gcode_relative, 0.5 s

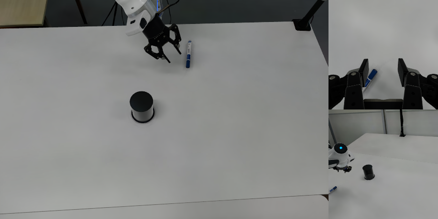R 514 154 151, 26 57 -78, 51 -77 -39, 47. Camera 1064 118 858, -42 1 -91, -3 100 2

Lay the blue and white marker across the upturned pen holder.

G91 G1 X-62.7 Y47.6 Z-3.7 A-16.6 B12.2 C-14.5 S48.0
